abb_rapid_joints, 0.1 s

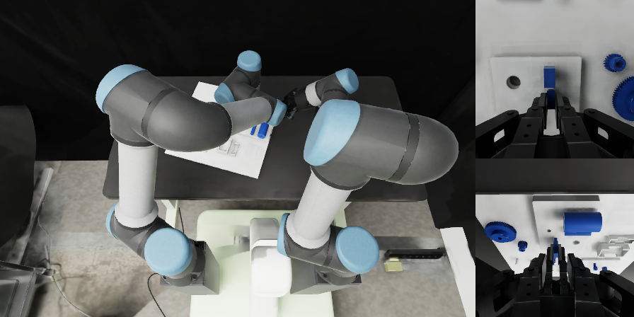R joints -196 -79 125 -137 -48 92, 522 -88 134, 20 64 -74, -95 30 1, 24. L joints -215 -63 104 -131 -90 -107, 557 22 58, 0 0 -100, 95 -30 0, 9. Camera -144 47 1025, 46 2 -89, -1 -100 -2
T_ROB_R: MoveAbsJ [-195.9,-79.1,124.9,-136.8,-48.0,92.2], vmax, fine, tool0;
T_ROB_R: g_MoveTo 24.0;
T_ROB_L: MoveAbsJ [-215.0,-63.4,104.1,-130.6,-90.2,-107.4], vmax, fine, tool0;
T_ROB_L: g_MoveTo 8.6;

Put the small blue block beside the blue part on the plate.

T_ROB_R: g_MoveTo 23.9;
T_ROB_L: MoveAbsJ [-215.1,-63.2,104.4,-131.0,-90.2,-107.5], vmax, fine, tool0;
T_ROB_L: g_MoveTo 0.0;
